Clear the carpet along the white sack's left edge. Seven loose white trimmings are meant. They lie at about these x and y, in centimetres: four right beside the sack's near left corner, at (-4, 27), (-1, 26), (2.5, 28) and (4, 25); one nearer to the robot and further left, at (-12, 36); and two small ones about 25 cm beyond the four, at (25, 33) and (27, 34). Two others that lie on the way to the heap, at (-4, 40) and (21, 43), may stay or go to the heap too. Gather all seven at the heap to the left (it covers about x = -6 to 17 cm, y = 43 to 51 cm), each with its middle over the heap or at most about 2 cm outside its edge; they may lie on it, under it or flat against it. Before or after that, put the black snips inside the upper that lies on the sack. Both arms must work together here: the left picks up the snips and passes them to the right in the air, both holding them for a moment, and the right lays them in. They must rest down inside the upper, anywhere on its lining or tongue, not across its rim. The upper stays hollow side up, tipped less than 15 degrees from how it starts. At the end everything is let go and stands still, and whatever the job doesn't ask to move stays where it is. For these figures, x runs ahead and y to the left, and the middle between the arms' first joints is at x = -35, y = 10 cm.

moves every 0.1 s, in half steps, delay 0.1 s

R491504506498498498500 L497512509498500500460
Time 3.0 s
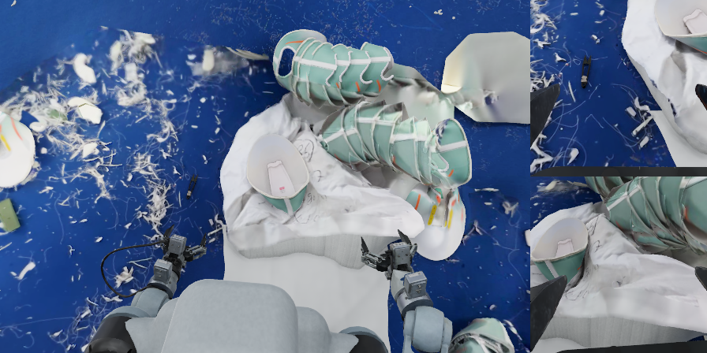C573 R576787303486558580598500518102e569744152 L444829312517561578596506474101e406755170

R480510513494496499500 L493522517498500500460
R462514526491494497500 L489538532496500501460
R451516534489492496500e575510541 L484552539494502501460e480540550
R443516537488490498500e589508551 L483554545494502501469e477542556
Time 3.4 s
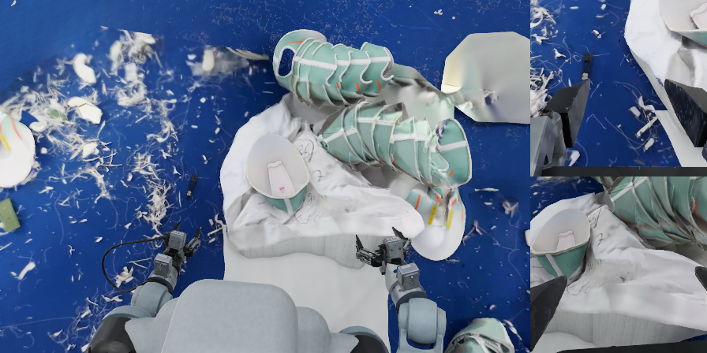C573 R572791307486563577598499520102e576746157 L443835316517562576596506474053e405759175

R443520533485490496500 L483556543494502503482
R443518535487492496500 L486554543494502503495
R441520534487490496500 L484556541494500501500
R442524529485488496500 L485556543494500501500
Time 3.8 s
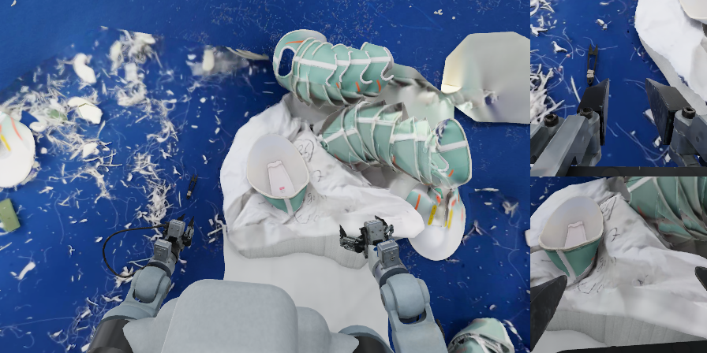C573 R561795314484570569597499524102e599742172 L439845325517566574596506472029e403768185

R446526531485488496500 L483558543492500503500
R450524532487490494500e588460644 L483554543494502501500
R453522534487490494500e568468647 L485554543494502501500
R451522534487490494500 L480558542494500503500
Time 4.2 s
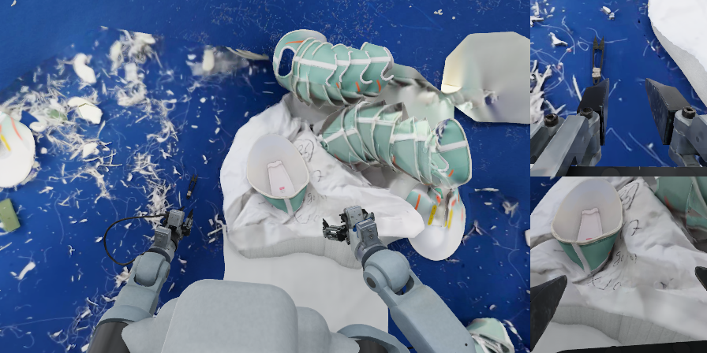C573 R550800320481578560595500531102e620733199 L436856334517569571596505472029e403774196

R454520540489492494500 L485556543494500501500
R450518540489490496500e518486639 L482556541492502501500
R452518540487490494500e508478638 L483556543492502501500
R454518544487492492500e498480640 L483554543
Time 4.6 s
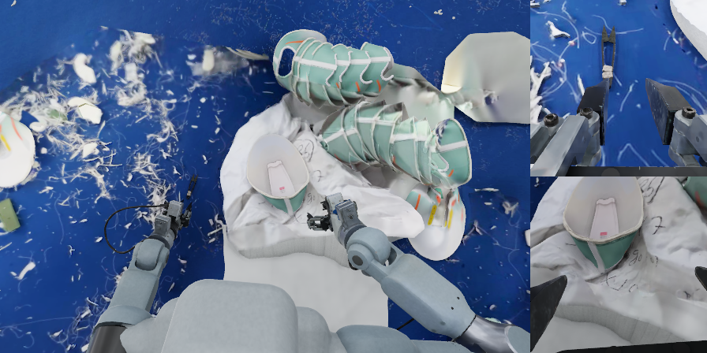C573 R540806326480584551593501536102e626731225 L433867342517572567596505471029e404780207

R454518542489490494500e490480629 L488548536496500501500
R472510531493492495500 L493534521
R484508525495496495500 L501522516
R481510519493496497500 L506520511
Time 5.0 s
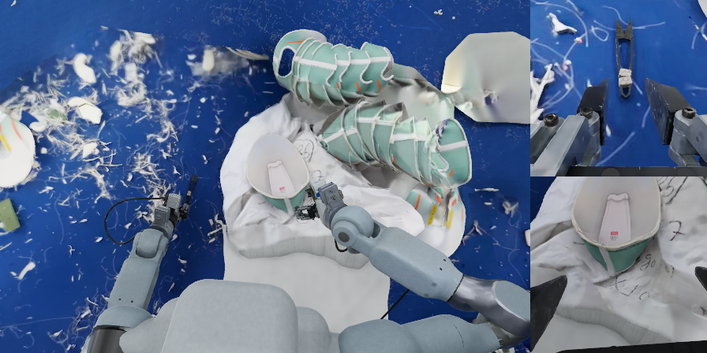C573 R532809332480588543591501540102e624729246 L431875349516573566596505471029e405783216

R481508519495496497500 L506516511
R486508516495498497500 L506514509
R486506512 L504510510498500500500
R495502509 L503506504
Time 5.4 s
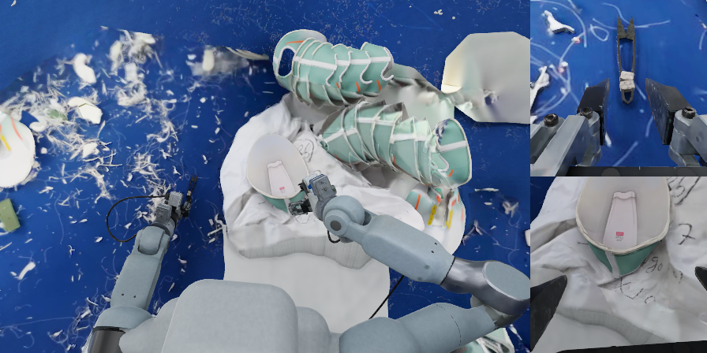C573 R528811335480590539591502542102e622727255 L431878351516574566596505471029e406784219

R495504505498498498500e496474527 L505506505
R493506505e495468533 L505510505
R494502511498498498500 L507510507
R491504507 L505510507
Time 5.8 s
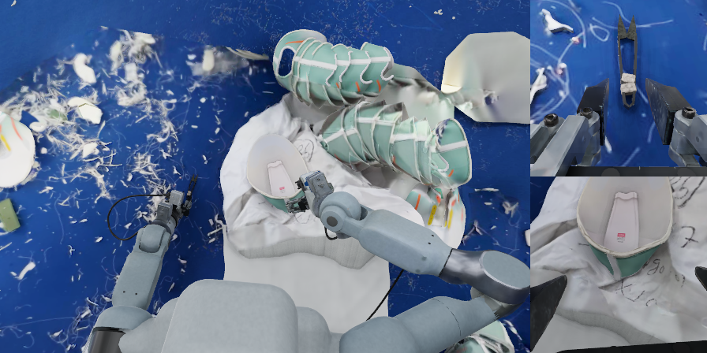C573 R526812336481591537590502543102e621724260 L431879353516574565596505471029e406784221

R489504508498498498500 L507510507
R494502503e496478523 L505506505
Re498476514 L504502501
R503498504
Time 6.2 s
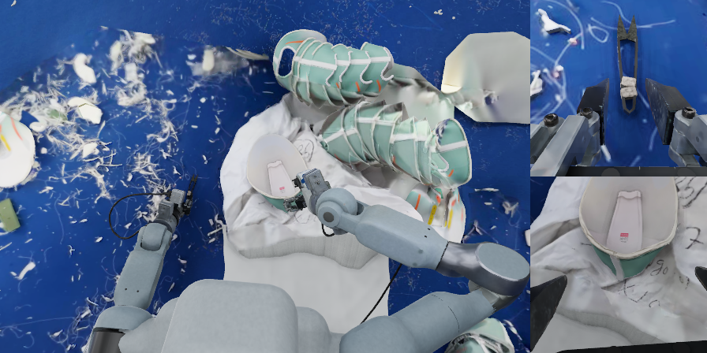C573 R525813337481591536590502544102e619723264 L432881354516574565596505471029e407785223

hold
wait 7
L502510502
L503520504
L502516502500500500471
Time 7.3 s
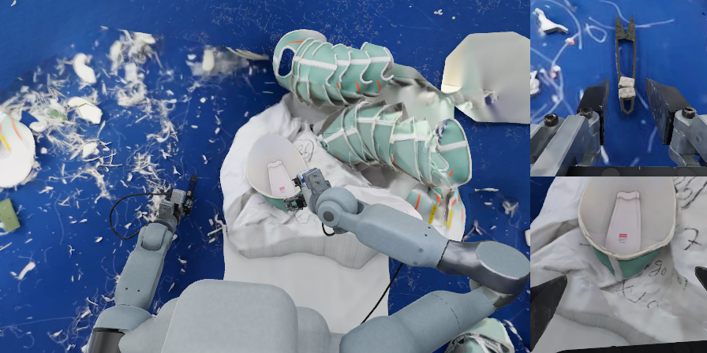C573 R525812337481591536590501544102e619721264 L432882354516574565596505471029e408785223

Re501482508 L500506500500500500471
Re501482508 L500500500500500500483
L500500500500500500490
L500500500500500500490
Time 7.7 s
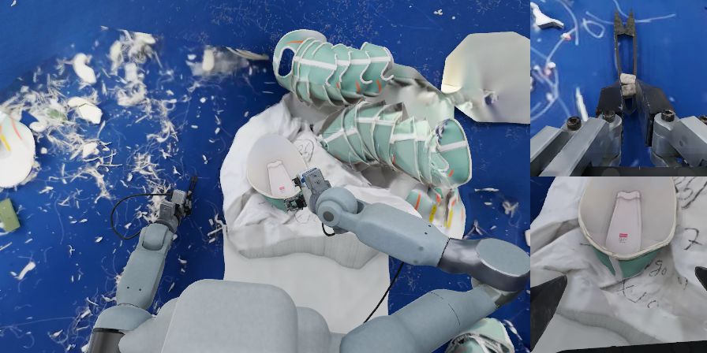C573 R525812337481591536590501544102e619719265 L432883354516574565595505471011e408785224

L500500500500500500490
R488508502500492500460 L500486500
R476514504500482500460 L500472500
R462526504500472500460 L506452497500510500490
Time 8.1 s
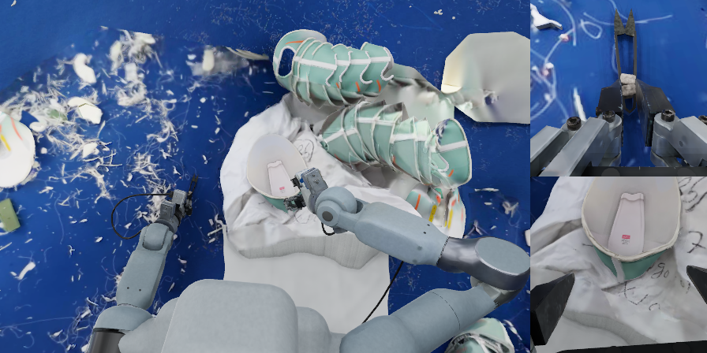C573 R523813337479591535588502548082e618719267 L433882354517574565595504470011e407785224

R453532507500466500469e474480551 L509440494500520502490
R449536508498464498481e465474562 L519446493502530502490
R454532515501464496491 L528458487502536500490
R454534513500464498500 L526466484500536502490
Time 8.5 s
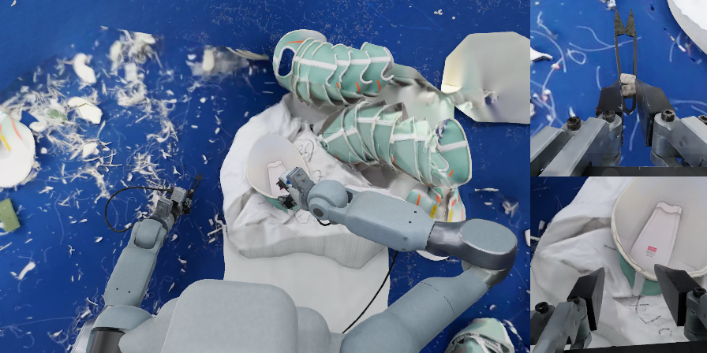C573 R511819337470591529573502569043e613717276 L437872352528574561589504455011e399781223

R451536510498464498500 L526466488500536502490
R454536513500464498500e446470565 L531464489502538500490
R452534514502464500500e438464569 L527464490502538502490
R458534517501464496500 L524466488500536502490
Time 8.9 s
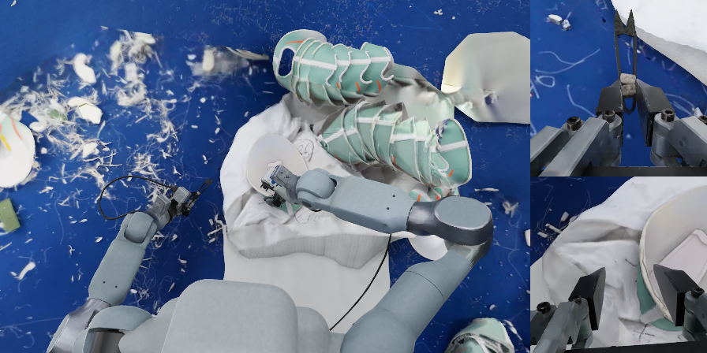C573 R499826338463591519551503586042e603715288 L444866348543574551573504432011e389776227

R456536513501464496500 L529464489502536500490
R452534516502464500500 L529466489502536502490
R454536513500464500500e425492548 L526468488500536502490
R454536517500464498500e418496547 L527466490500536500490
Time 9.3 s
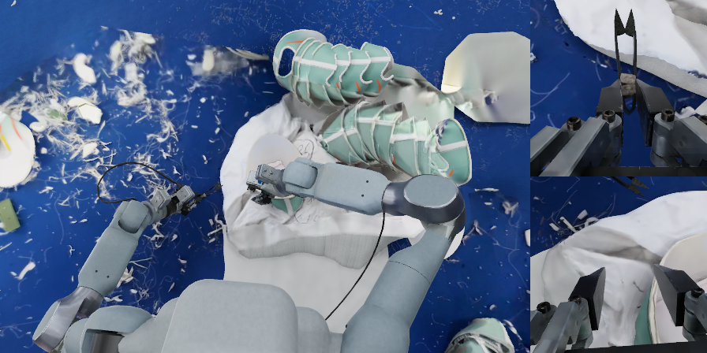C573 R488833338459591508525502597042e589713299 L450859344555574538552504415011e383772235

R458532517501466496500 L521468493502534502490
R476522516502482498500 L510480498502520502490
R481522507500486500500 L508486497500516500490
R478522503500482500500 L511488492500518500490
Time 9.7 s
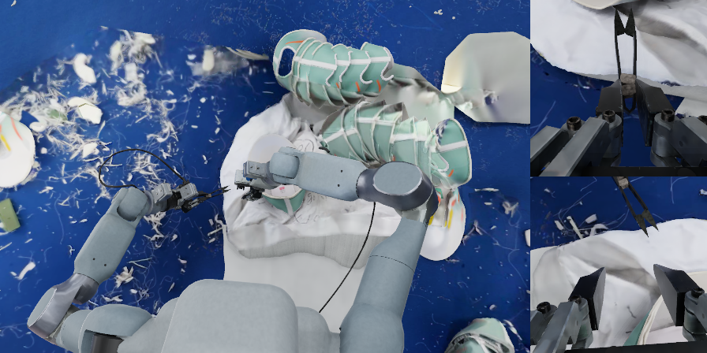C573 R480837340459591500504502600042e576713306 L455853342562574526534505406011e380769242

R474520504500482500500 L508484499500516502490
R483516505500486498500 L506486497500512502490
R488514504500492498500e490526500 L502490500500510502490
R488512502500494500500e497530496 L502492498500508500490
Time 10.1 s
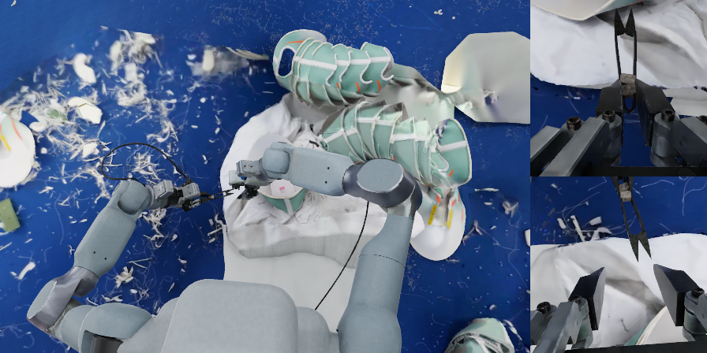C573 R476840340460592495492502600042e569715308 L458851341564574519523504403011e380768246

R486510500498494502500 L502492502502506500490
R486508502500492500500 L500494500500506502490
R488508502500494500500 L502494498500508502490
R490510500500494500500e495522497 L500494500500506500490
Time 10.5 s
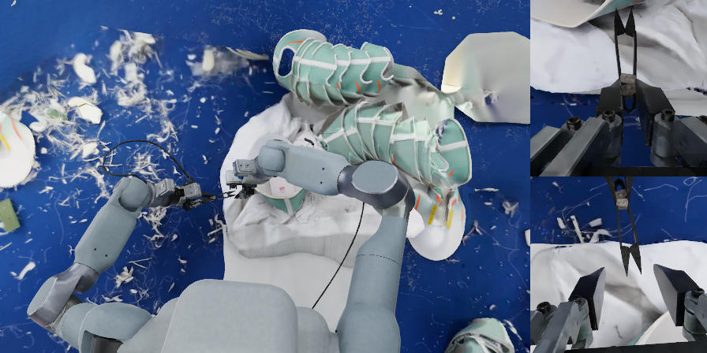C573 R473842341460591493487502599042e567719308 L459850340565574515518505402011e380768248

R496510499e501524496 L498496500500504500490
R493504497 L496498503
L496498503
L496500501
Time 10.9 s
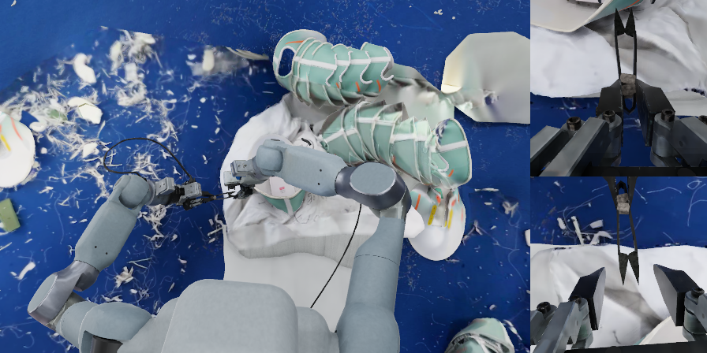C573 R472843341460591492485502599042e566721308 L460849340566574514515505401011e380767249

hold
L496500501
L496500501
L496500501
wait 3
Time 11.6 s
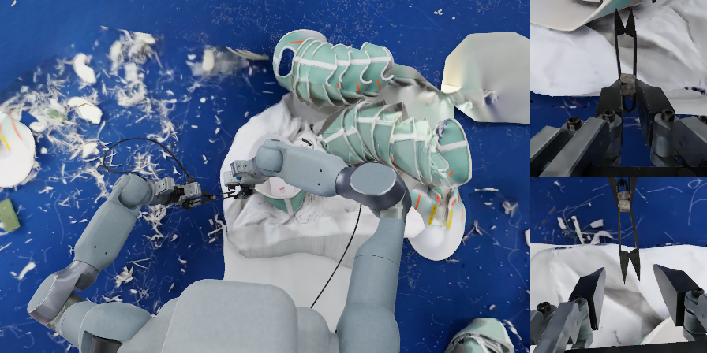C573 R472843340460591492485502599042e566722308 L459849340566574514515505401011e380767249

hold
R494506499500498500500
R490512500
R483516497
R485518494
R485516496e495530493
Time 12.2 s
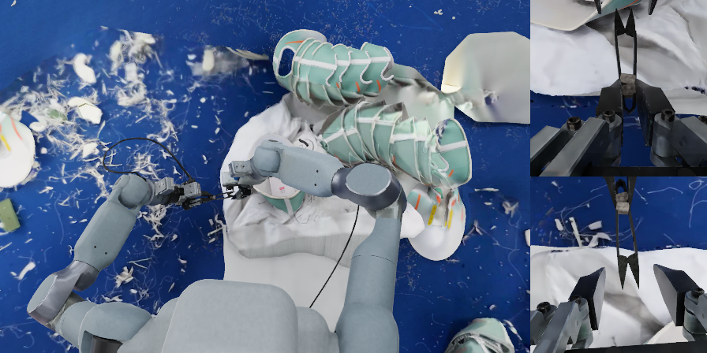C573 R470845340460591492484502599042e564724308 L459849340566574514515505401011e380767249

R489514498500498500500e499532492
R487508496
R489508498
R489508498
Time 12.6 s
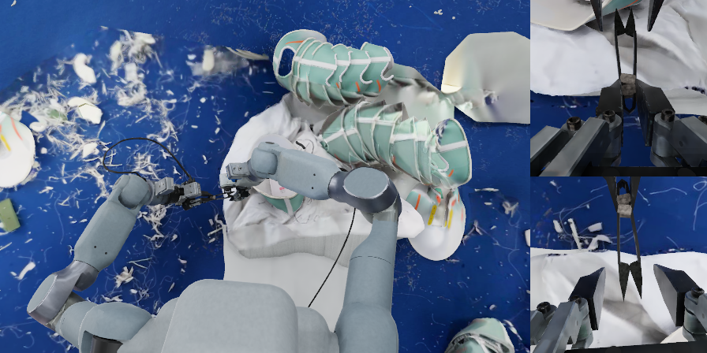C573 R469848340461592492484502599042e563728307 L459849340566574514515505401011e380767249

R489510498500498500500
R492508499e499522494
R496504499500498500460e505518493
R495500497498500502460
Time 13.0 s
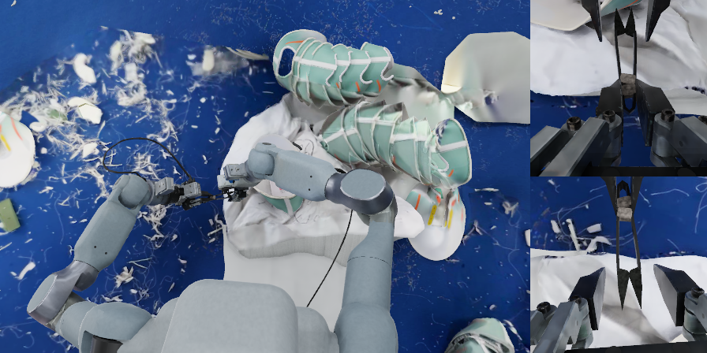C573 R467850340461592492482502598035e562731306 L459849340566574514515505401011e380767249

R498498500500500502471
R500498500500500502482
R498498500500500500482
R498498500500500500482
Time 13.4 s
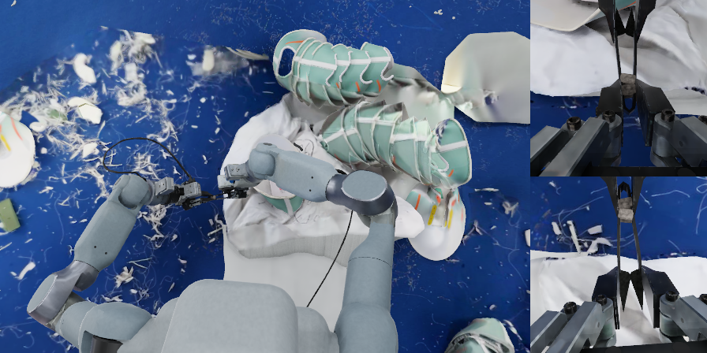C573 R467850340460591491483502598019e562732306 L459849340566574514515505401011e380767249

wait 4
L500498500500500500540
L500496500500500500540
L496492499500500500532
L492490499500500500513
R507500505500508500490 L481488493
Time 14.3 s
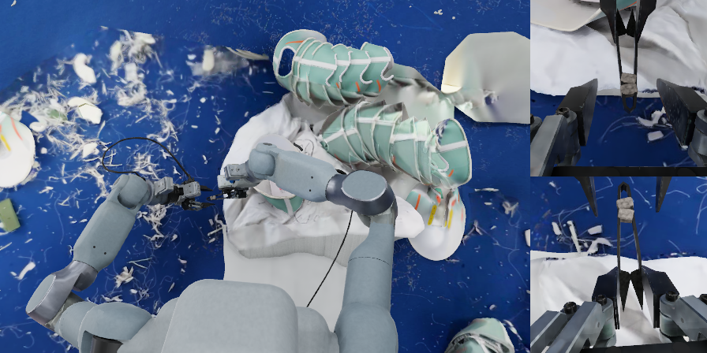C573 R467850340460591491483502598019e563732306 L458848340566574514515505401049e379767249

R516500510500516500490e530520485 L472486488
R531502515500526500490e547526476 L475502480498494502500
R533502515498534502490 L483516472497490505500
R537502516498536502490 L496526462497490505500
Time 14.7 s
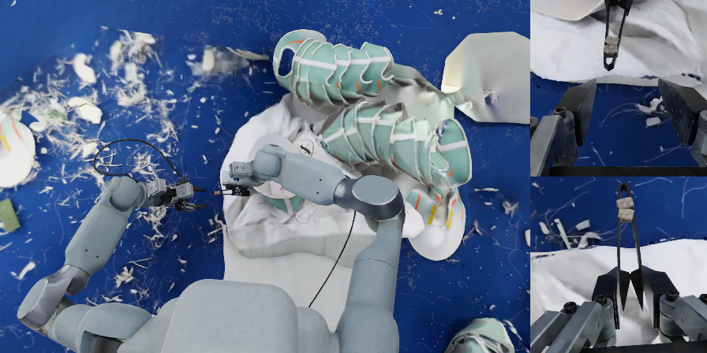C573 R471850344460592498498501600019e569734303 L453848338564575516519505402050e376764245

R537502516500536500490 L499528468499490506500
R537502514500536500490 L503532467497490507500
R535500515498536502490 L503530469497490505500
R537502516498536502490 L503530469497490505500
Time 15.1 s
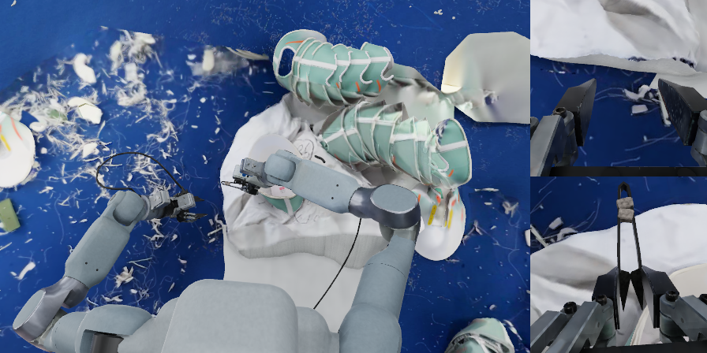C573 R479850350461592509525501597019e578738298 L452854332559579520526504404050e375764239

R537502518500536500490 L505532467497490505500
R537502514498536500490e524504484 L507532468497490505500
R535502515498536502490e522498488 L507532468497490505500
R544504521502534498490 L505530469499490504500
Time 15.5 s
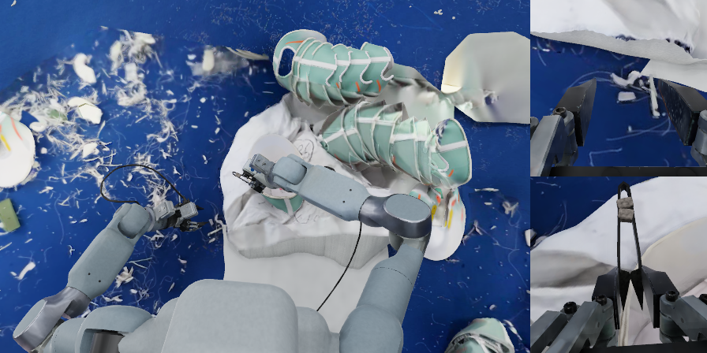C573 R487849355464591519551502586019e584741293 L451861326553581522534504406050e376765233

R544506519500536498490 L505530469497490505500
R537506514498536502490 L505532467497490505500
R537506516500536502490e513504490 L507530470499490504500
R541508518500536500490e508496497 L505532467496490503500
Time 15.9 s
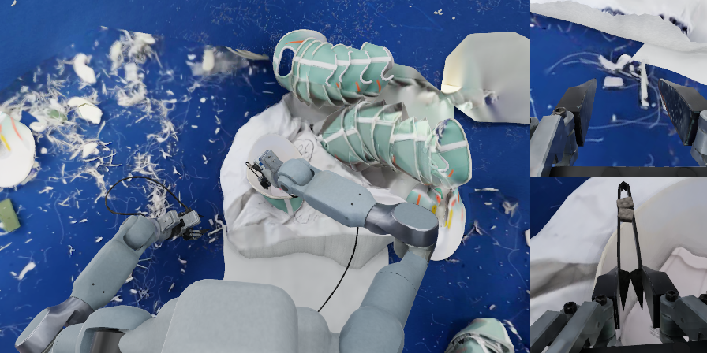C573 R495850361470591528572502569019e588744289 L451867321548584525541504409050e377766228

R544506521500534498490 L505532469496490503500
R542504524500536500490 L503532469497490505500
R540506520500538500490 L505532469497488505500
R541518518500536500490e496502501 L508530474497490505500
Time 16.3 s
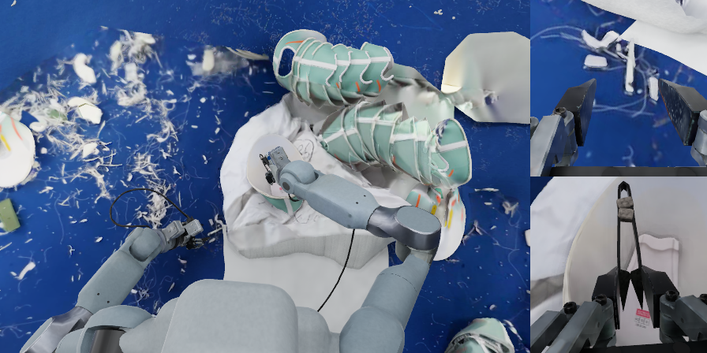C573 R504850367480591535588501548019e589745287 L451874315543586527548504412050e380768223

R541530516500536500490e491500507 L509528480498494502500
R534546509499522496490 L509522491
R516552498500508500490 L507520493498498500500
R508550489 L508512497
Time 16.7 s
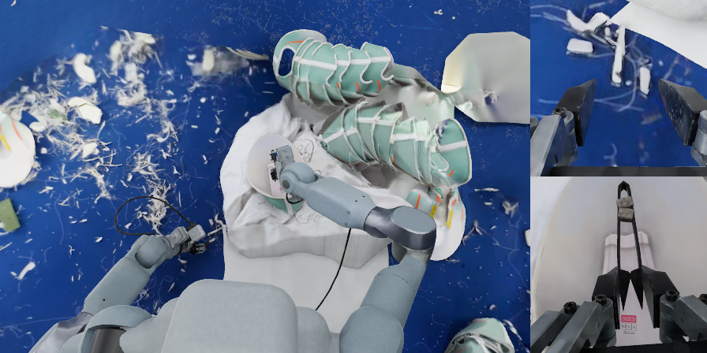C573 R511856371487591539596502529019e587747287 L452879312540587528551504414050e382770220

R509542491 L509508503
R503534493e485500508 L509510503
R505530493e487498510 L509508503
R508522497 L509506503
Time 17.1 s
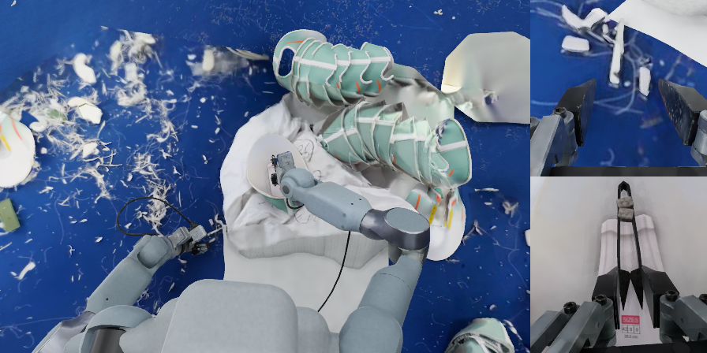C573 R511864369486591539596503528019e585749287 L452881312540587528552504414050e384771221

R504516501 L509504503
R502516498 L509504503
R501518496 L506506501
R503520495e489498508 L507506503
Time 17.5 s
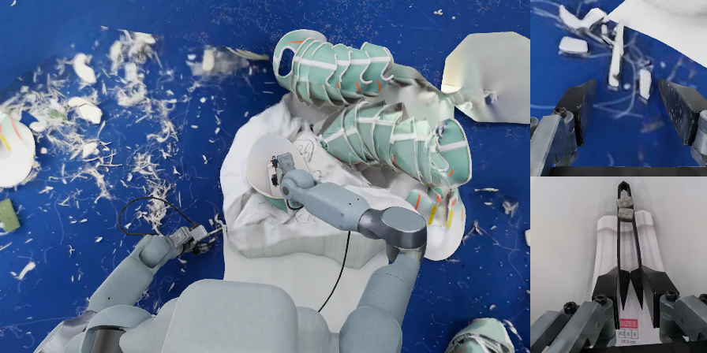C573 R512866370487591539596502528019e584750288 L453882313540587528552504414050e385772221

R501518496e489498510 L509506503
R504512499 L508502501
R502504502 L506500499
L504500499
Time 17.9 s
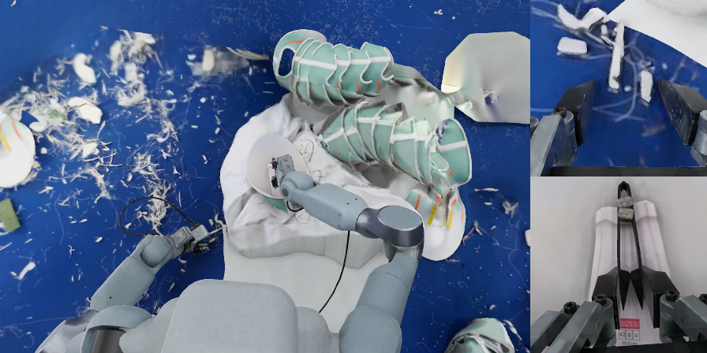C573 R512869369487591539596502528019e582750289 L454883313540587528552504414050e385772222

L504500501
L504500499
L506500499
L506500499
L506500499
L506500499
L506500499
L502500500
L500498502
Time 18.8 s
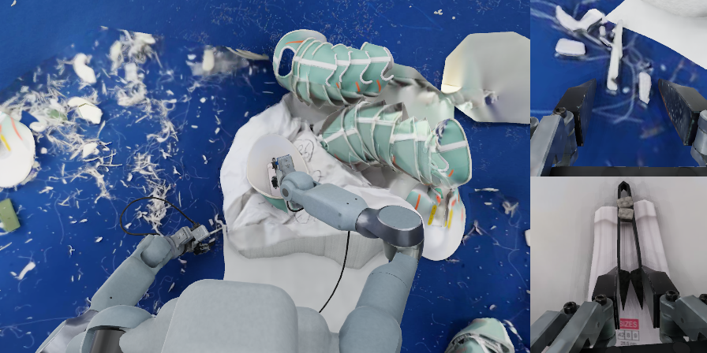C573 R512869369487591539596502528019e582750289 L454883313540587528552504414050e386773222

L500500500
R500500500500502500519 L500500500500500500460
R500500500500502500519 L500500500500500500460
R500500498500500500516 L500500500500500500462
